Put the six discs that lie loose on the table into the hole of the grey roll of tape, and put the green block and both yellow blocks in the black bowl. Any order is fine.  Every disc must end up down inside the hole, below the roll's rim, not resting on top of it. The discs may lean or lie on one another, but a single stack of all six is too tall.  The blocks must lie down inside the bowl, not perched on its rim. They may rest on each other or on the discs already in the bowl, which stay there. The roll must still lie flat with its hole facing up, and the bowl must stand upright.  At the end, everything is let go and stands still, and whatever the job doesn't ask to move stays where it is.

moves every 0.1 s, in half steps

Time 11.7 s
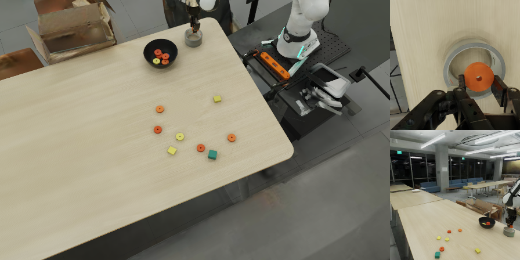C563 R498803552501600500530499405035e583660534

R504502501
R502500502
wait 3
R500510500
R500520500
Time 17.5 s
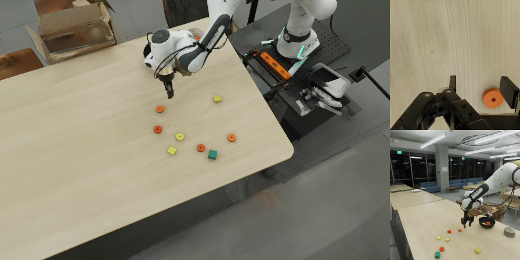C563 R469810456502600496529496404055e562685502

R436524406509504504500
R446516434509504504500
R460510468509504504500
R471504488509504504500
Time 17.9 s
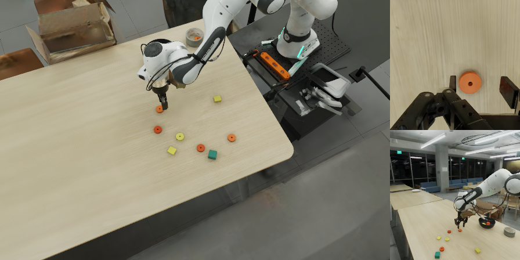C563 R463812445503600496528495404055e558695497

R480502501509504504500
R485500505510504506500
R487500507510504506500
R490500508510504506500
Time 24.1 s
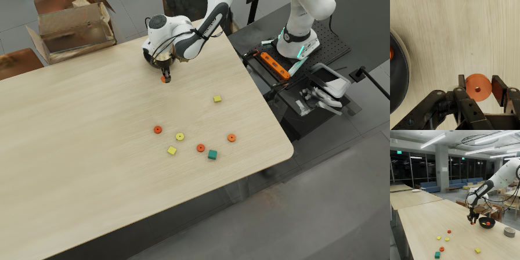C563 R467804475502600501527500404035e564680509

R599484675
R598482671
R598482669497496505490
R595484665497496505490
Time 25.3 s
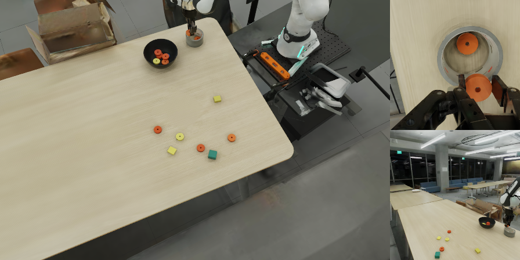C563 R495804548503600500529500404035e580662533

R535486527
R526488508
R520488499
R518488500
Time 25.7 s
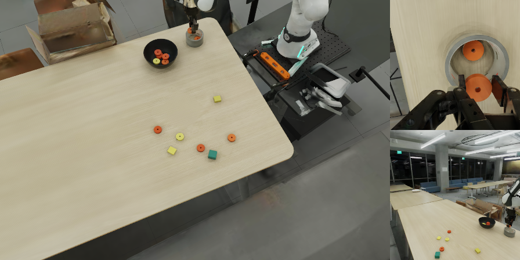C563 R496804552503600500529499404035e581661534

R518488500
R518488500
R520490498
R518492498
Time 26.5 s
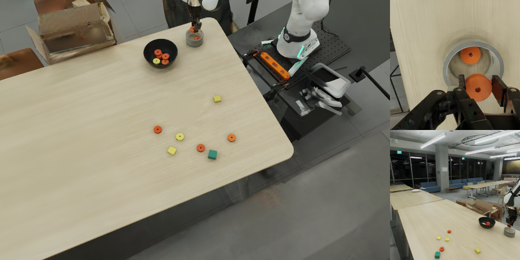C563 R499802551500600500530500404035e585659534

R496504501
R496504501
R495504503
R495504503
R496504501
R496504501
R496504501
R496514501
R494524501
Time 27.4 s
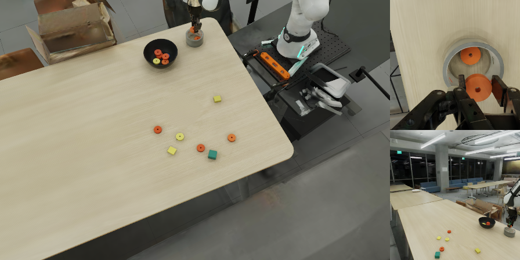C563 R500803551500600500530500405035e585659534

R494542501
R494556499
R493564497
R490566494
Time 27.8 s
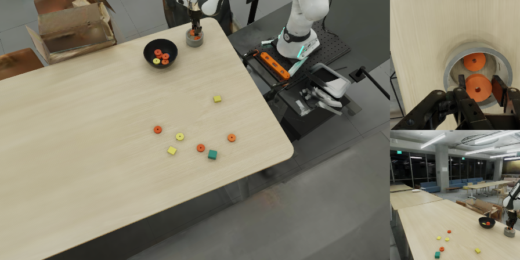C563 R500810552500600501529501404035e580662534

R486558491
R480548492
R478532493
R476520493
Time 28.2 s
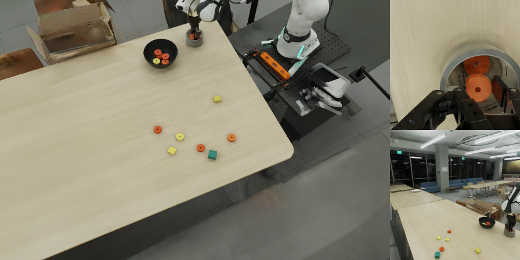C563 R499817552500600502530502404035e574666533

R480510492
R484504493
R490502494
R492502494
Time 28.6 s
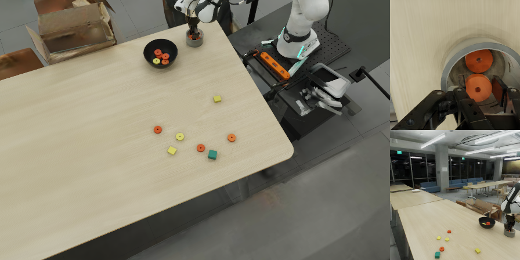C563 R497817551500600502530502405035e573667533

R495502495
R495502497
R498502498498500498514
R500502500498500498505
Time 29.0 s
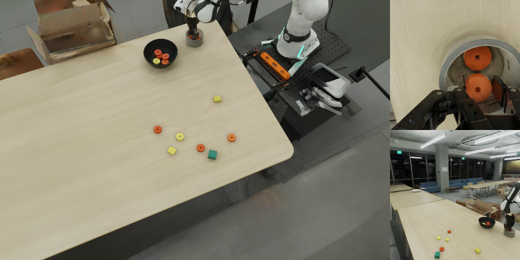C563 R496818551500600501530501404038e572667534

R500500500498500498505
hold
hold
R503498497
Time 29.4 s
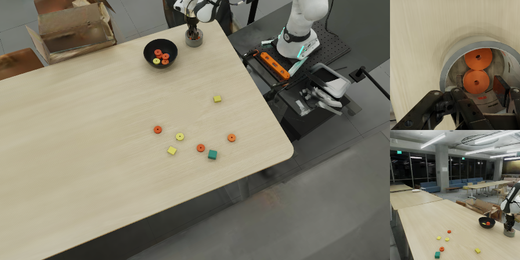C563 R496818551500600500530500404039e572667534

R503498497
hold
hold
hold
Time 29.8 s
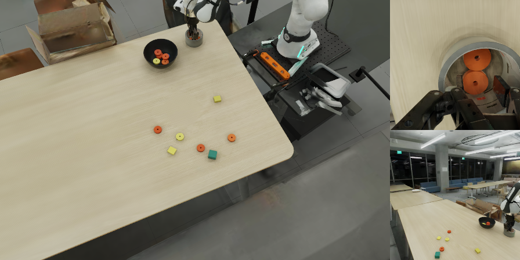C563 R496818551500600500530500404039e572667534

hold
R500484500
R500468500
R500436500
R502406500
R499400480
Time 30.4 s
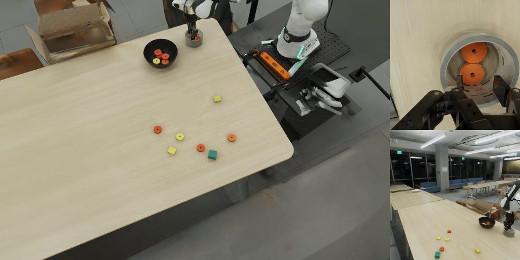C563 R495811550501600498530498405039e576665534

R497406460
R487434415505500503515
R477462382505502503515
R469484355505502503512
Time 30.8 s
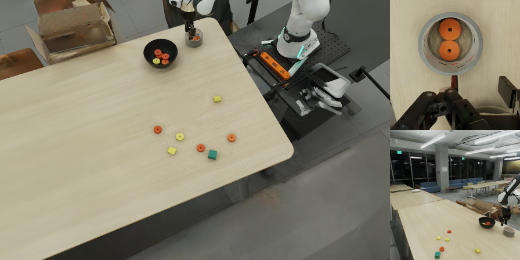C563 R491801537499600496531497405053e582661531

R462496342505502503500
R454500340507502503500
R448506344507504503500
R443510347507504503500
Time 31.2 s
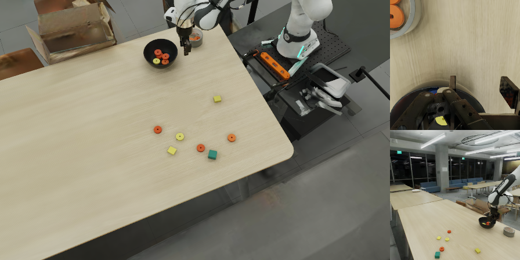C563 R486800510497600496532497405055e580662524

R441514347507504503500
R439518348507504505500
R437522346505504505500
R436530344505504505500
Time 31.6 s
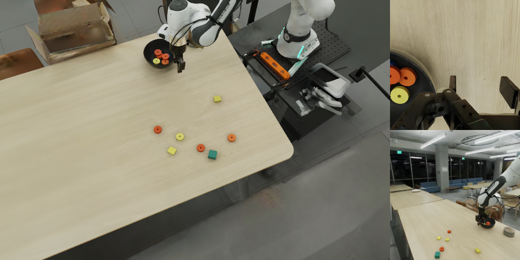C563 R479800485495600495532497405055e575668515

R434536345507504505500
R432544343507504505500
R429548342507504505500
R427550338508504506500
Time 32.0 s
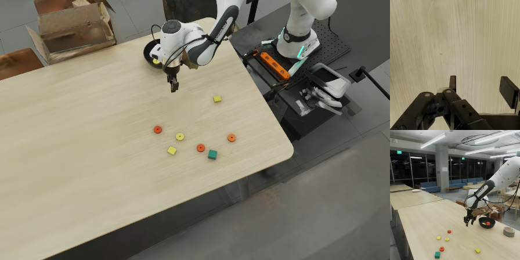C563 R472804460494600494532496405055e568677505

R425550339506504507500
R424548337506504507500
R424546335506504509500
R425538349508504508500
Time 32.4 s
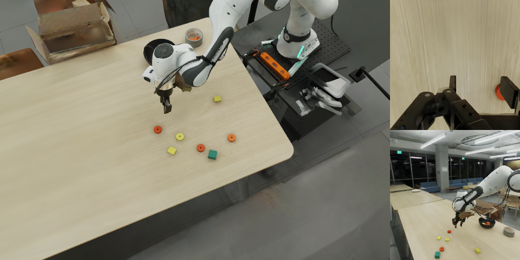C563 R465809435493600493532496405055e562692495

R429532360508504508500
R437526395508504508500
R444520426506504509500
R456518461506504509500
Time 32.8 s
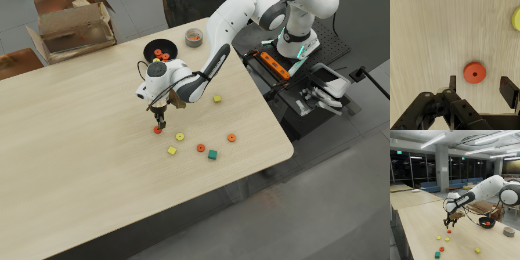C563 R460811419493599493533496406055e559707488

R465514483508504508500
R476510495508506508500
R482506500508506508500
R484504504508506508500
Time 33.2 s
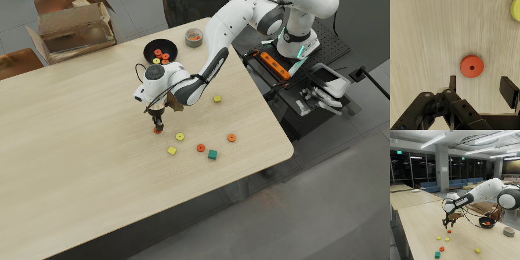C563 R457812417492599493532496405055e558711487

R486504503508504506500
R490506502507504505500
R494506501505502505500
R498504500
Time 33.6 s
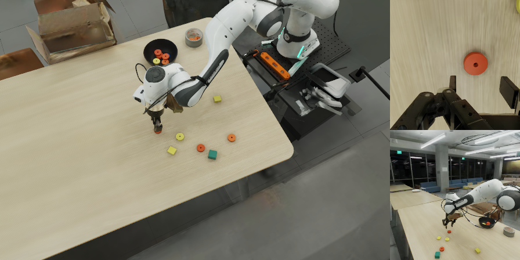C563 R456812417489599496531499405055e558713486

hold
hold
hold
hold
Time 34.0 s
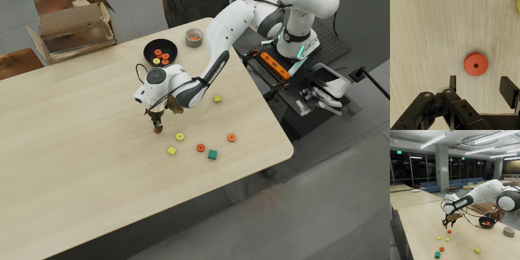C563 R456813417489599497531501405055e558713486

hold
hold
hold
hold
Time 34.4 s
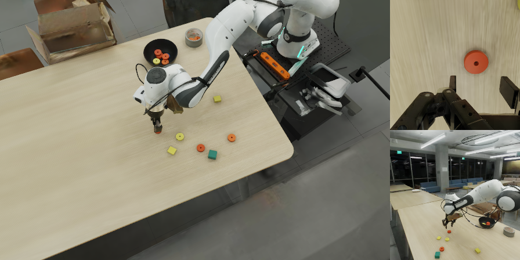C563 R455812417488599497531500405055e558713486

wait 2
R506508499
R505514497
R505526497
R503540495
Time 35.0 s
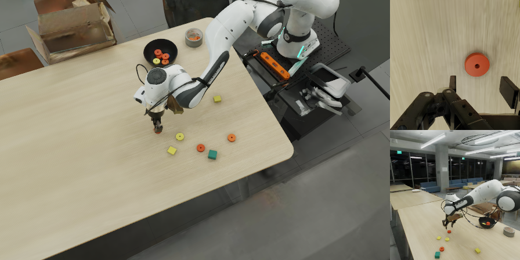C563 R456814418488599497531500405055e558714486

R503546493
R501548494
R500538492
R498528490
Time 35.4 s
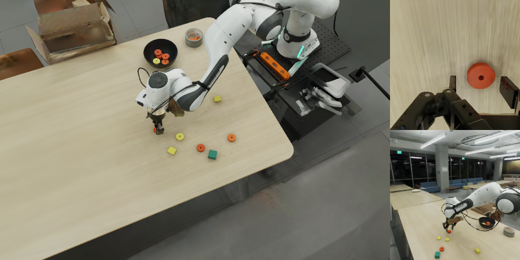C563 R457821418489599497531501405055e557716485

R495516489
R495508489
R495504487
R495502487
R495502487
R495502487
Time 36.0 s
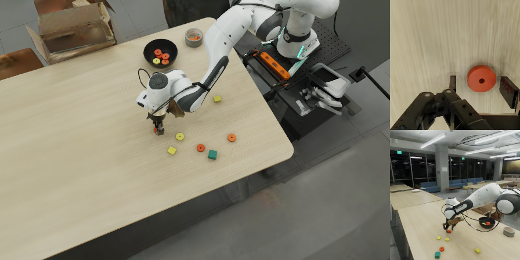C563 R457822418488599497531501405055e557717485

R495504489
R496504493
R499504496
hold
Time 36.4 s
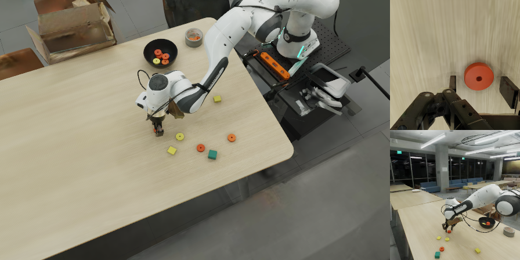C563 R456822417488599496531500405055e557719485

hold
hold
R502498502
R503498503
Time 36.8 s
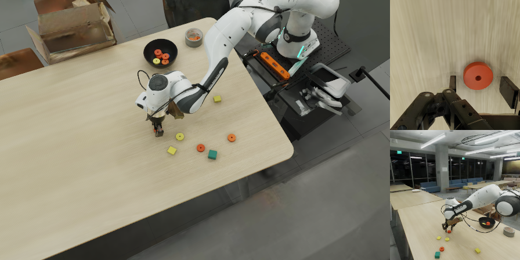C563 R456822416488599496531500405055e557719485

R503498503
hold
hold
hold
R500498502500500498460
